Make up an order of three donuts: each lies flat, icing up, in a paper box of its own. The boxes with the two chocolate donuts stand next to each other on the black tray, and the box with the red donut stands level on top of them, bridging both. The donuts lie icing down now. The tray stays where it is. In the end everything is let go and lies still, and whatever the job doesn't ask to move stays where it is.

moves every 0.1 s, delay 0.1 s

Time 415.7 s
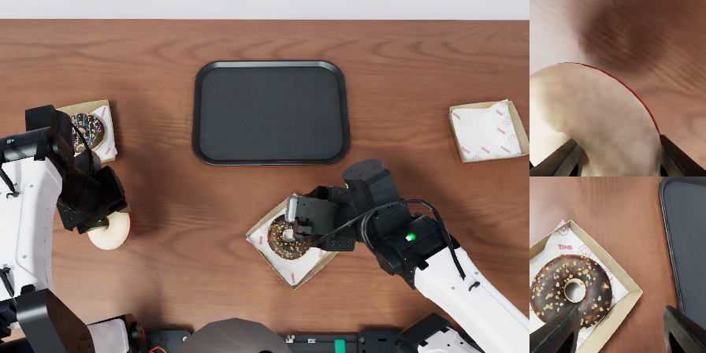C569 R517692307442574535511465593053 L436692305522598500586481547042

R498487502497495517500 L539477519507507484500
R498487502496494517500 L541477519507507484500
R498488502495494517500 L542476520508508483500
R498486504497495517500 L540477518508507484500
R496482505498495518500 L541476518508507483500
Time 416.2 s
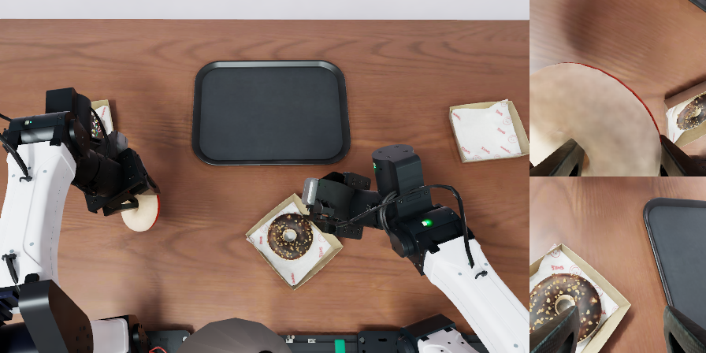C569 R519687312429562532517471594053 L450687312541591503583461539042

R497481506497495519500 L543474520508508482500
R497483505496496517500 L541475519508507483500
R497481506496496518500 L542475519508507483500
R497478509497496519500 L544473518508508482500
R497479508496497518500 L542474517508507483500
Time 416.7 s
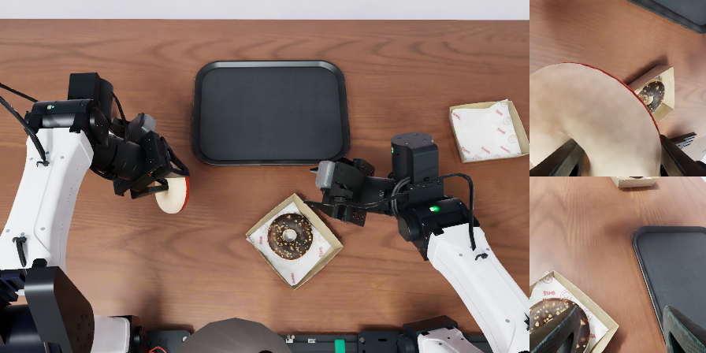C569 R519682318416546530521477595053 L466682319560580505576442529042

R496479507495497519500 L543473516508507482500
R496478508495497519500 L544472515508508481500
R498483506493497517500 L541472514507508482500
R496486504491497517500 L542471513506508482500
R495486505491497518500 L544469514507508481500
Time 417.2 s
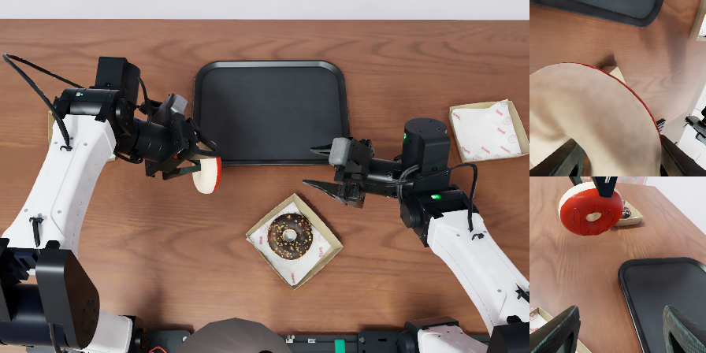C569 R517675324408527529524480595053 L479677326575566506564426519042

R495491502489497517500 L542470512507508482500
R495501498485498515500 L539471508505507483500
R495506496484498513500 L536472506504507484500
R495507495484498511500 L533472505504506485500
R495509494485498509500 L528474503504506487500
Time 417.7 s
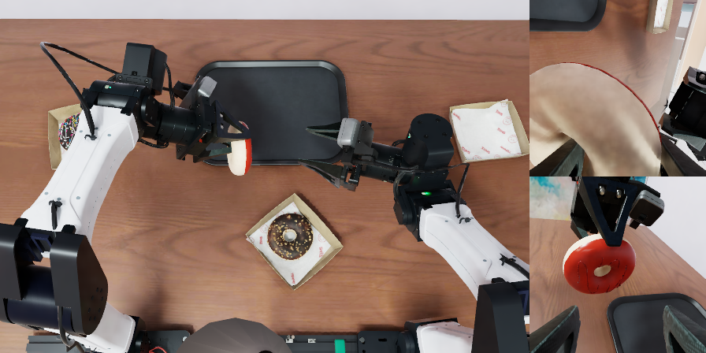C569 R515668329404509528527485595053 L493671332586551505550414510042

R496509494487498507500 L523476501503505489500
R494510493488498506500 L520478499503505491500
R494510492489498505500 L518479499503505492500
R495511492490498504500 L517480498503505493500
R496511493491499503500 L516480499504505494500
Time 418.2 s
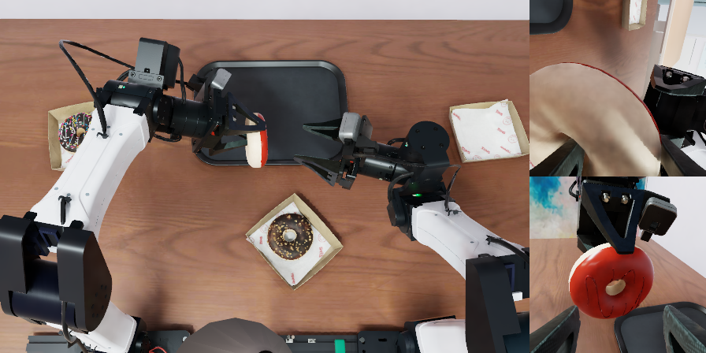C569 R513668330404503527527493596054 L498668333590543503543410508042

R495510494493499503500 L515480499504504494500
R495509494493499503500 L515480499505504494500
R497510495493500502500 L513482498504504495500
R499511495493500501500 L510484496503504496500
R500510495495500500500 L509486497503504496500
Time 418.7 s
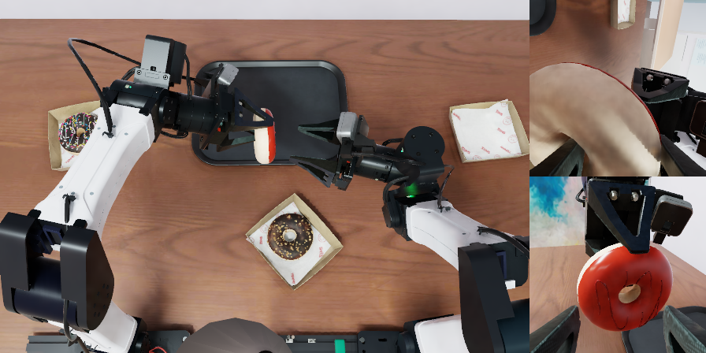C569 R512668329403500525525497597054 L501666334592540502539408506042

R500510495496500500500 L508486498504503497500
R500509495497500500500 L508486498504503497500
R500507496 L507486497504503497500
R500504498 L506488497503503498500
L503490498503502498500
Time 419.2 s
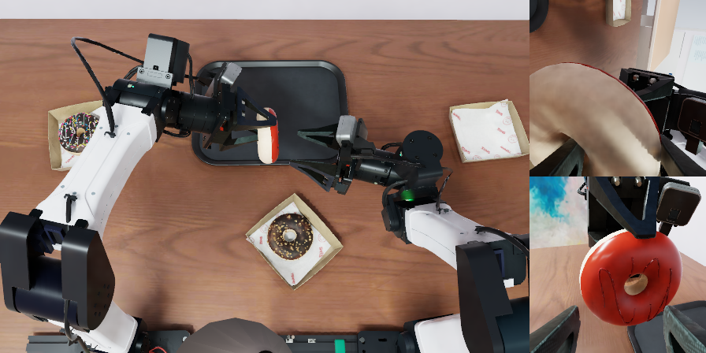C569 R512670328403501525525501597054 L502664334593538501538407505042

L502494499
L500498498
L500498499
hold
hold
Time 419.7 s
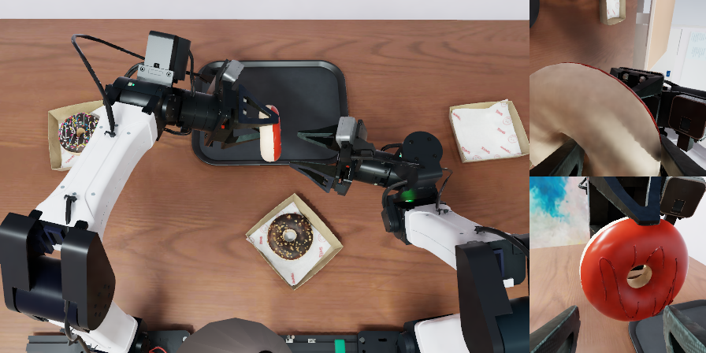C569 R512670328403501525525501597054 L503663334593537500537407503042

R494499499
R488498497
R484498498500501501500
R484498500500503501500
R490498502500504500500
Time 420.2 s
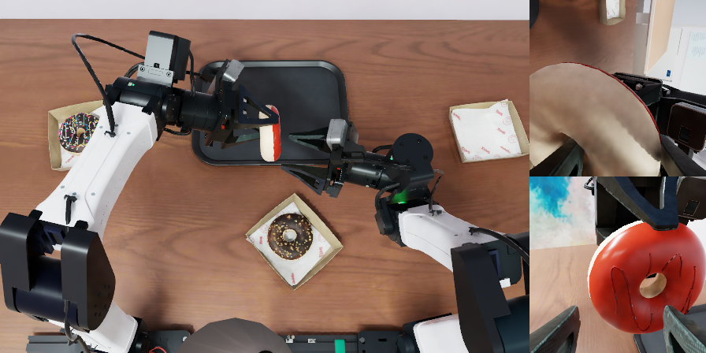C569 R507670326403500524524500597054 L503663334593537500537407503042

R492500504499504500500
R493499504500504500500
R493499502500503500500
R493498503500504500500
R493499503500504500500
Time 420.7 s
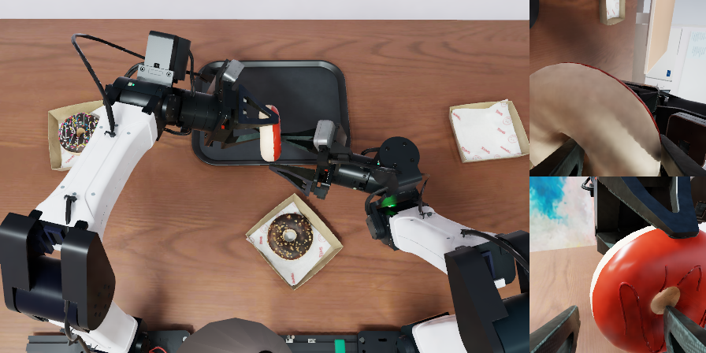C569 R503670326404500527527501596054 L503663334593537500537407503042

R494499502500504500500
R494499502500503500500
R494499501500503500500
R495499500500502500496
R497499499
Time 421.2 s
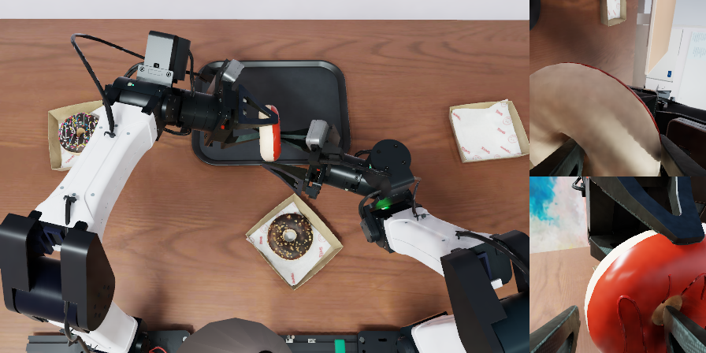C569 R501670327405500531531501595053 L502663334593537501537407503042

R498499498
R498499497
R498499497
R498499497
R498499497501498500495
R498499497500498500495
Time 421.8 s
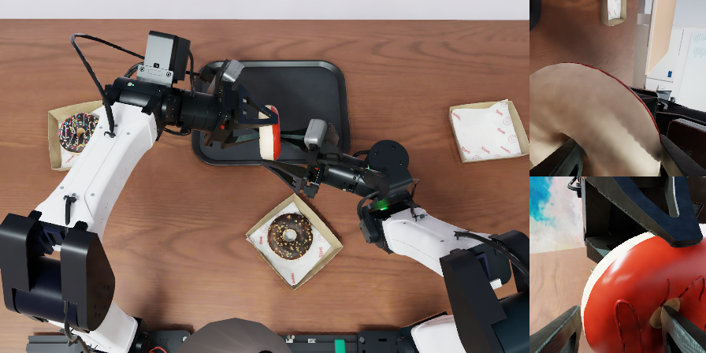C569 R501670328406500533533501594050 L502663334593537501537407503042

R498499497500498500490
R498499496501498500490
R499499496500498500490
R499499497499498500490 L501498499
R499499497499498500495 L501498499
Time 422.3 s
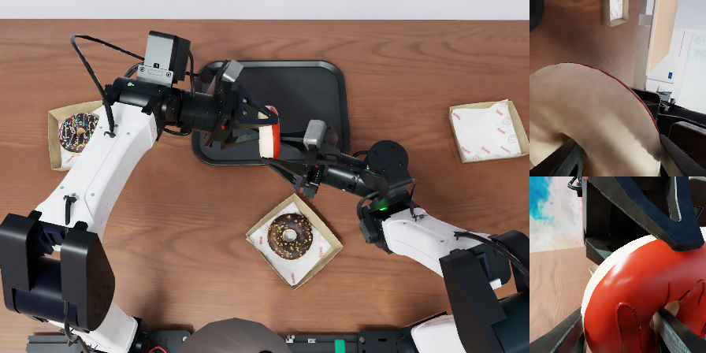C569 R500670328406500533533499594041 L502664334593538501538408504042

R499499498499498500495 L501498499
R499499498499498500495 L501498499
R499499498499498501505 L501498499
R499499498
R499500498
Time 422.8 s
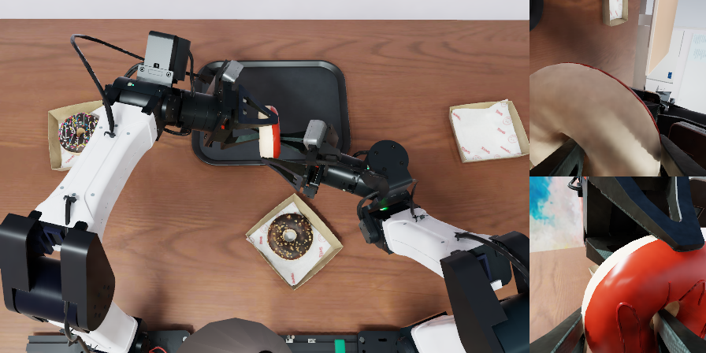C569 R500670328406500533533499594041 L502664334593538501538407504042

R499500498
hold
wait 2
R499501498
R499502499
R499502499
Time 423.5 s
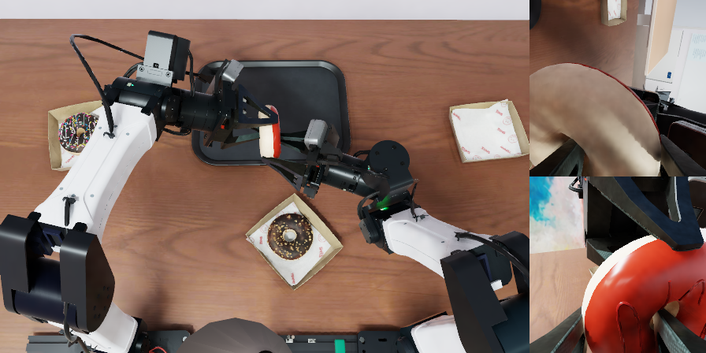C569 R501669328405499533533499595041 L502663334593537501537407504042

R499502499 L500501500501500500514
R499502499 L500501499500501500512
R499503499 L499503500499499501506
R499502500503500498500 L499505501497498503500
R499502500503500498500 L498505502497498503500
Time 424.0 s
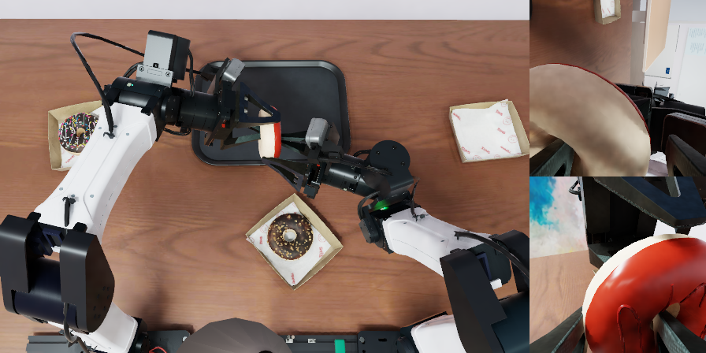C569 R500669327405499532532504595041 L503662333594535500535406499054

R499502500503500498500 L499505502497498503500
R500501501503501498500 L493504504498497502500
R500500501503501499500 L488503507498496501500
L484503506498496501500
L481503504499497500500
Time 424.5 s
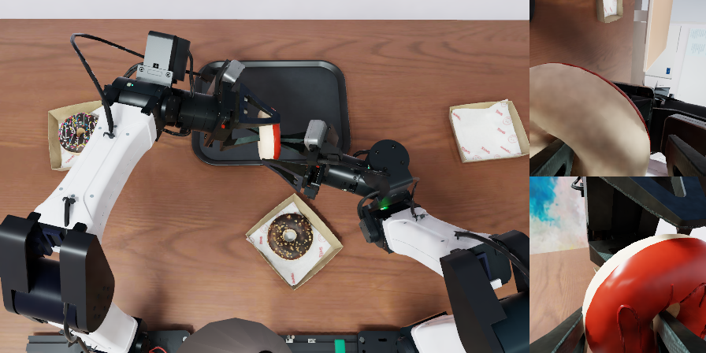C569 R500670327405500530530501595041 L502662333593536499536407502054

R501499503 L474502505500496499500
R503499505500503500500 L468503506502496499500
R504499506500504500500 L462504506502494500500
R505497508501505501500 L460505504503494500500
R513497509500508498500 L467505506503495501500
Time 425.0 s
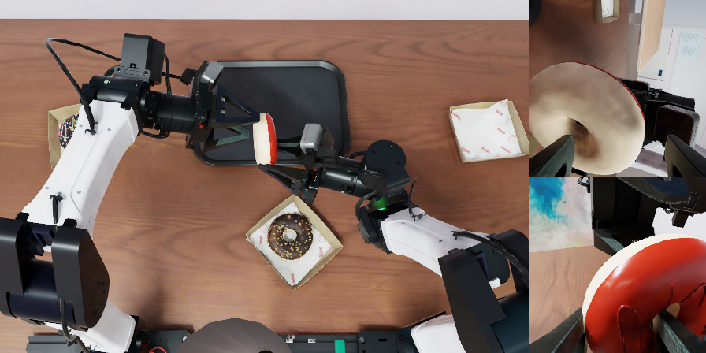C569 R499671325404501527527502596041 L492661333595531502531405504054

R521498510498510496500 L474506507502495502500
R533496511497512492500 L480507508501495503500
R544491514498515490500 L481507510500494503500
R534487512503512493500 L484508508498494503500
R533484514506511493500 L481508509497493503500
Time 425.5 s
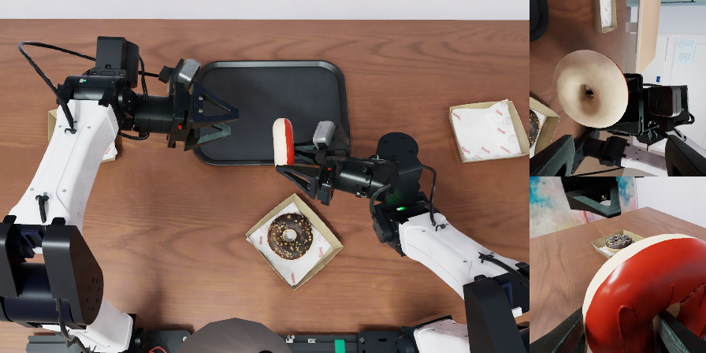C569 R508676326408516534537514592040 L487661334595530506530405500054

R537488517503511490500 L478508510497492504500
R537485518504511490500 L477509510496492504500
R538480520507511489500 L477509510496492504500
R540482520505512488500 L476509510496492504500
R537484520505511488500 L477508510497492504500
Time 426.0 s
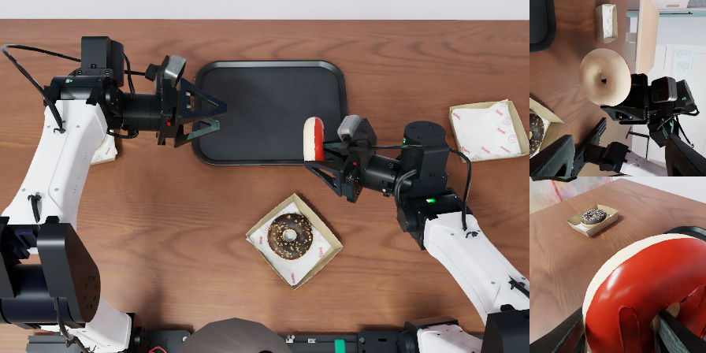C569 R521679329415533542549519585040 L482661336595530512530404502054

R539485521506511487500 L478508509497492503500
R542487521504511485500 L480509508497493503500
R539488520504510486500 L482509507496493503500
R540489522504510485500 L482509506496493503500
R544495522501511485500 L481509506495493503500
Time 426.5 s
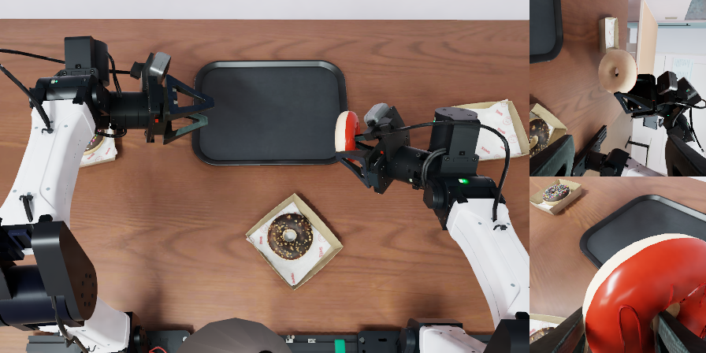C569 R536680334428549549563517576040 L477660339594529517530404502054

R541498520500511486500 L482510505494493503500
R543500521499511485500 L485510504495494503500
R545500520497512484500 L488509503495495503500
R542500520498511485500 L489510502494496503500
R544500520498511484500 L490510502494496503500
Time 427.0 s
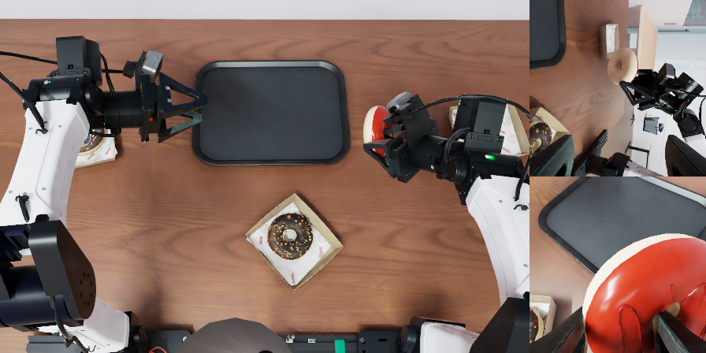C569 R551683339444565551574513565040 L475660340594529519529404503054

R547502519496512483500 L490509502495496503500
R544501518497511485500 L490509503496496503500
R546502518496512484500 L491509503496496503500
R549503517494512483500 L494508502496497503500
R545502516495511485500 L497507501496498503500
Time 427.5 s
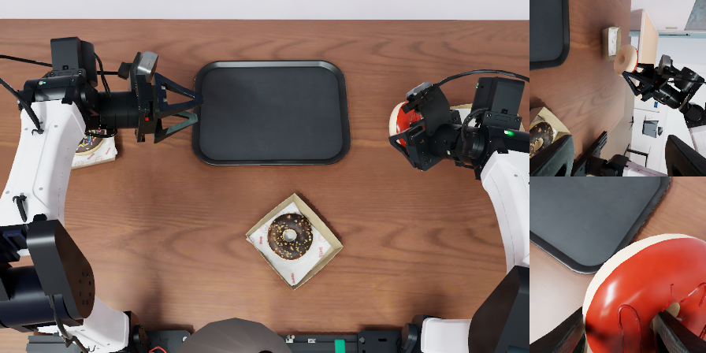C569 R565686343461578549583507555040 L473661340593531521531405505054

R547503517495512484500 L499506500497499502500
R549504516494512483500 L499504501
R546502515495512484500 L500502501
R549504514494512484500 L500502500
R551504514493513483500
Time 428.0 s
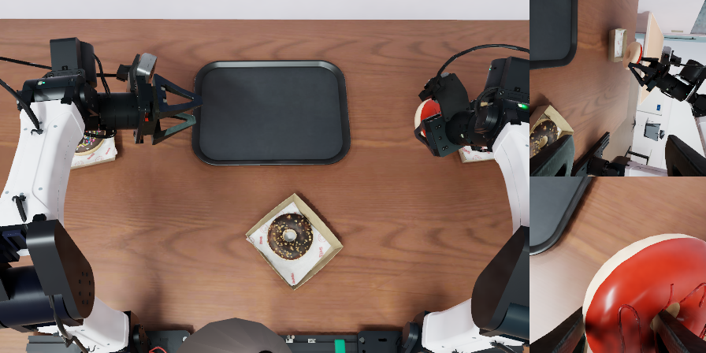C569 R577690348478587544589500545040 L472662340592533522532406508054

R547503514494512485500
R549505513493513484500
R551506513493514483500
R547504512494513484500
R549506510493514484500
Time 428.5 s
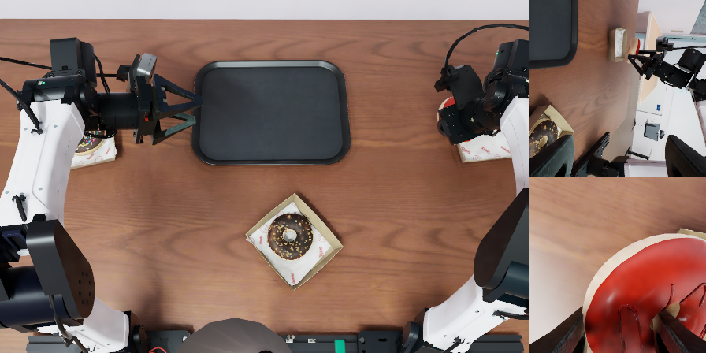C569 R591695353497594535593489536040 L472662340592533522532406508054

R551507510492515483500
R548506510493514485500
R545508507493514485500
R540506507495513486500
R537504507496512487500
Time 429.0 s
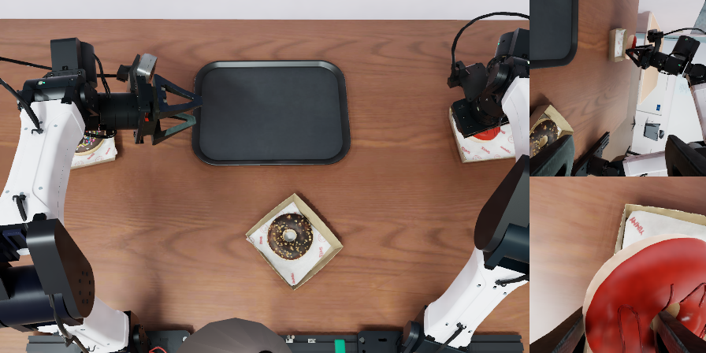C569 R603701357514596523594479527040 L472663340592533521532406508054

R534503504496511488500
R531501503497510489500
R527500502498509490500
R523500501498509491500
R521500501498508492500
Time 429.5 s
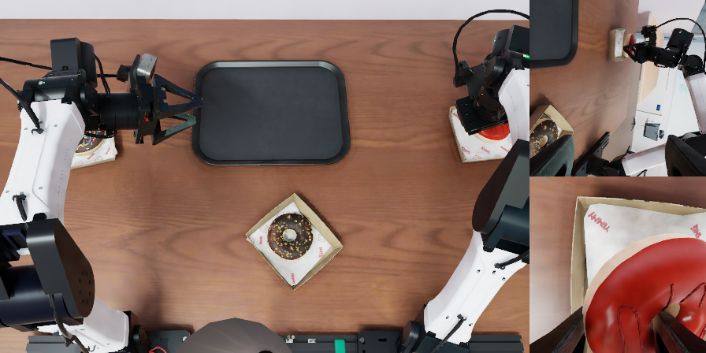C569 R610706359525595516594472521040 L472663340592533521532406508054

R520501501499508493500
R518501502499507493500
R517500502499507493500
R516497502500506494500
R514495501501505494500
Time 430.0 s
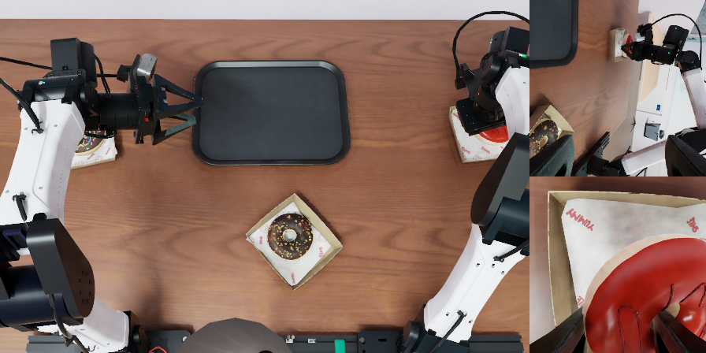C569 R613709359530595511593469518040 L472663340592533521532406508054

R512493501501504495500
R512493501501504495500
R511493501501503496500
R511493501501503496500
R510494501501503497500
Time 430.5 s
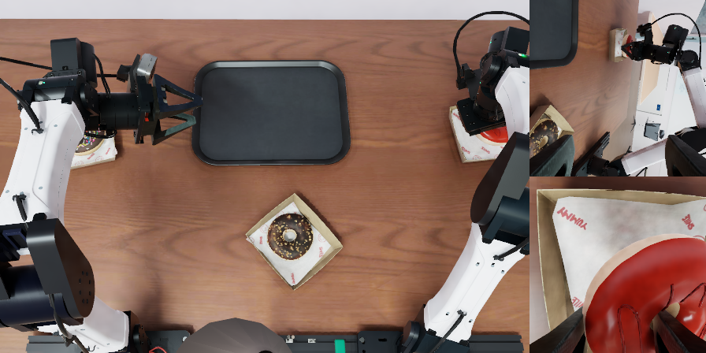C569 R614708359531594511593467517040 L472663340592533521532406508054

R508496500501502498500
R506498499
R503500499
hold
hold
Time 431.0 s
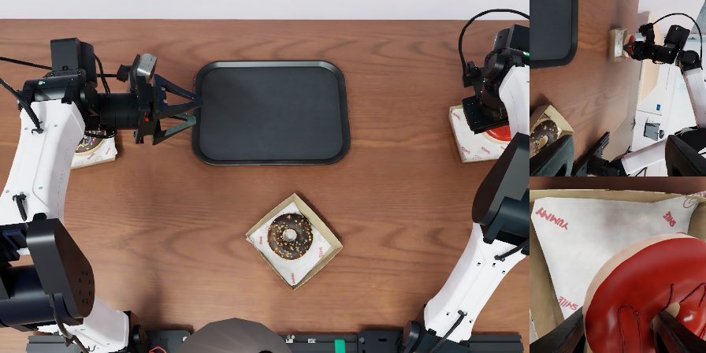C569 R616707359534593511592465514040 L472663340592533521532406508054

hold
R501502501501502499500
R503503502501505498500
R504510502500505498500
R503517503499504499500
R502522503
R501521503498501500500
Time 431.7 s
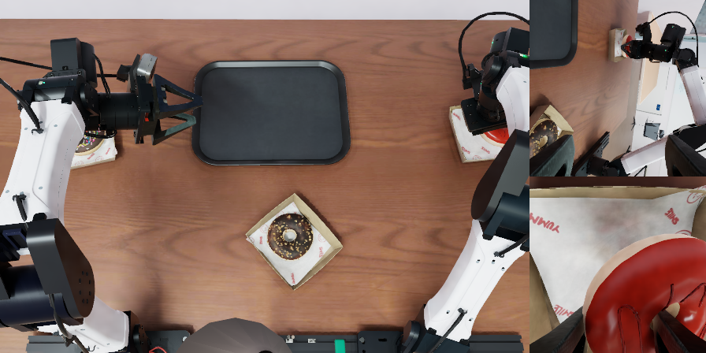C569 R617712359535593509593464511040 L472662340592533521532406508054

R500515500
R499513499
R499511501499501500500
R499510500
R498512499
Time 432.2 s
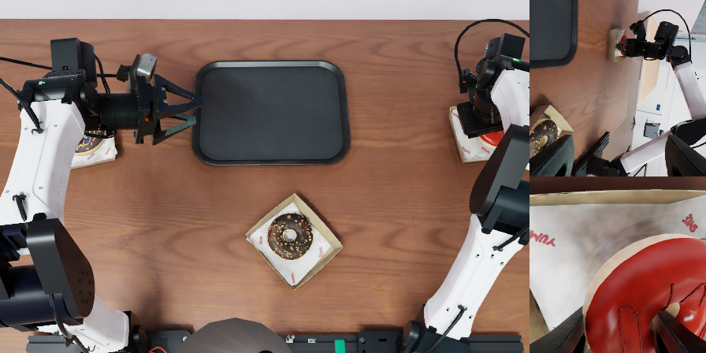C569 R618716360535593507593464511040 L472663340592533521532406508054

R499510500499500501500
R498509500
R498511500
R498511500499500501500
R498508500
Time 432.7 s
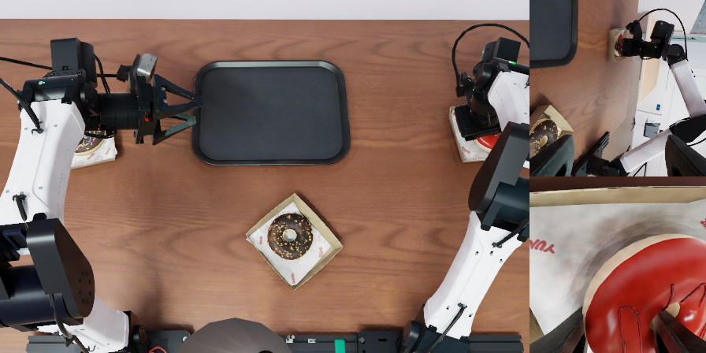C569 R618719360535594506593465511040 L472663340592533521532406508054

R498508500
R498508500
R498508500
R498508500
R498508499
R497507499
R497507499
R497507498
R497507498
R498507498
R498506498
R498506498
R498506498
R498507498
R498506498
R498506498499500501514
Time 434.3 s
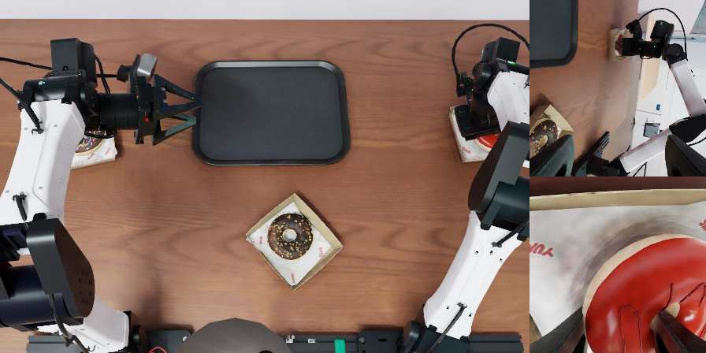C569 R618719360536593506593464510040 L472663340592533521532406508054

R498506498499500501509
R497505497
R495505497
R495505497
R495505497
R496496498500500502500
R496488499502500501500
R496482499
R496476499503499500500
R497464499505498499500
R497452499506498499500
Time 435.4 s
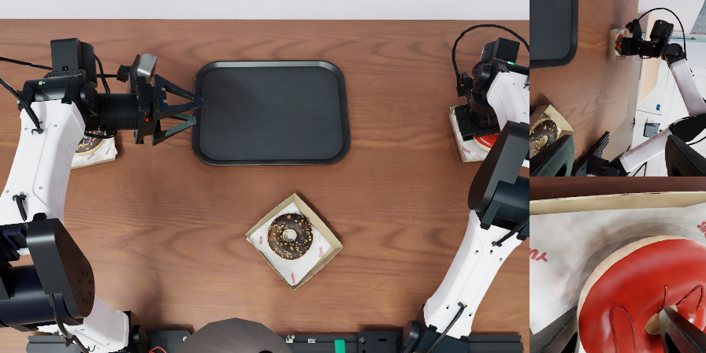C569 R618720360536593506593463510050 L472663340592533521532406508054

R491444495507491498495
R488436495509485496495
R481436489510479495490
R476440486509475495490
R479452489507479495490
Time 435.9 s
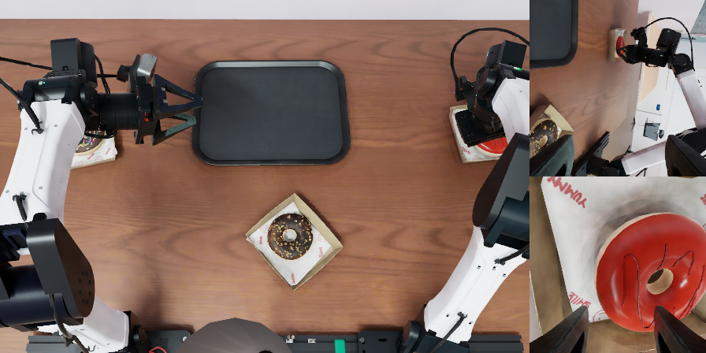C569 R612711353532594512591466522038 L472663340592533521532406508054

R477458489506478495490
R474462485506477495490
R478463487506481495493
R477461488508479495500
R475463485509477495500
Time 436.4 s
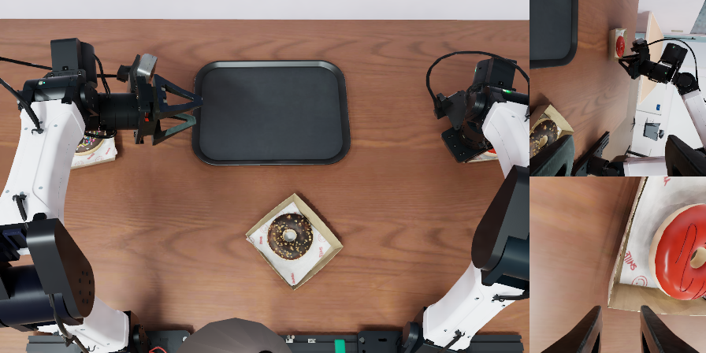C569 R602707346529594521584465542024 L472663340592533521532406508054

R479467486507481495500
R476466487507479495500
R473469485508477495500
R478471486507480496500
R476470487508479496500
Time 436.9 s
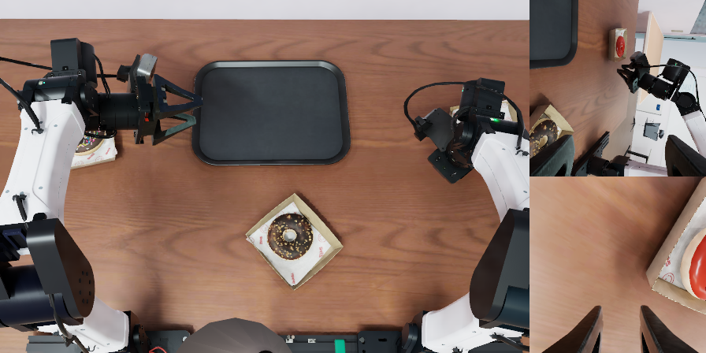C569 R593705337523593527572465559024 L472663340592533521532406508054

R473472484508478496500
R477475486507481496500
R476474487508480496500
R474476484508478496500
R477478486507481496500
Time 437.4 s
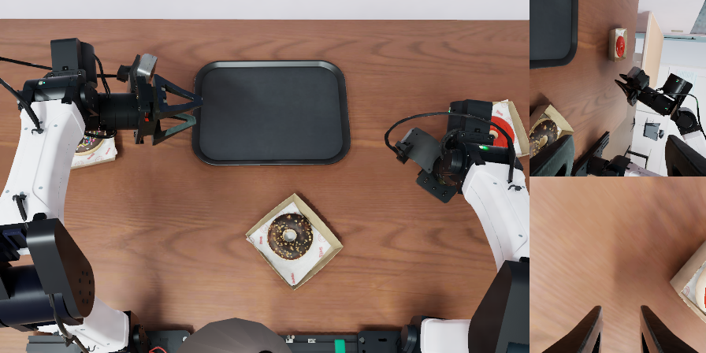C569 R583703330516593533557464574024 L472663340592533521532406508054

R476477486508480496500
R473480482507478496500
R477481484507481497500
R476481483507480497500
R473484480507478497500
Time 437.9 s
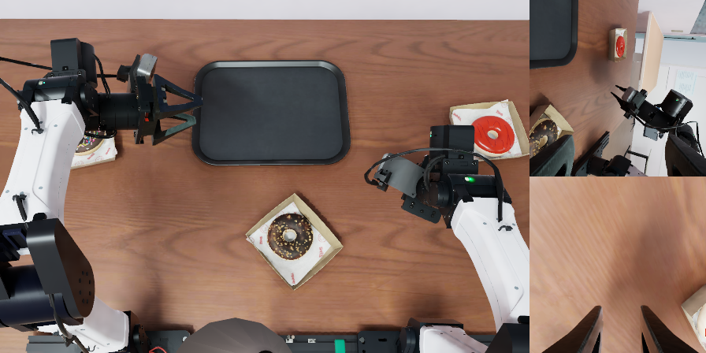C569 R571701322507592539536461585024 L472663340592533521532406508054

R477484482506481497500
R476484482507481498500
R473486480507479498500
R478487482506482498500
R477487482507481498500
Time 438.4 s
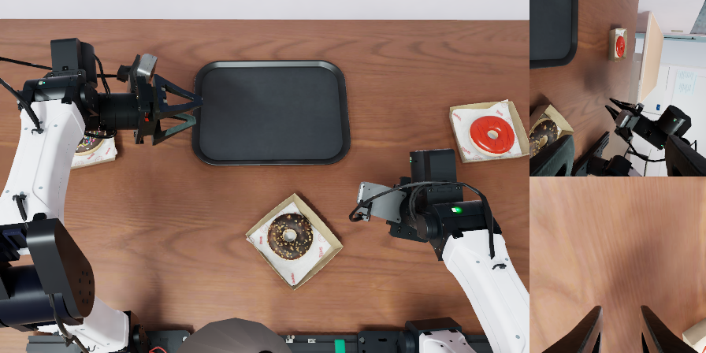C569 R561701313498591541516460590024 L472663340592533521532406508054

R473489479507479498500
R478489482506482498500
R477489482507482498500
R474492480507480498500
R480492482506484498500
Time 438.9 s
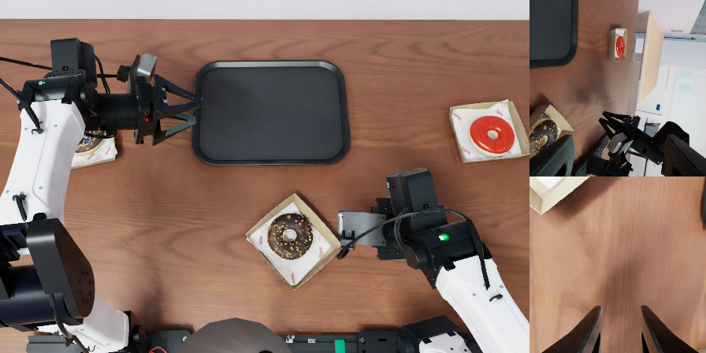C569 R549702304488591540490459591024 L472663340592533521532406508054

R480492483507483499500
R476493480507481499500
R481493484507484499500
R481494483507484499500
R479497482507483499500
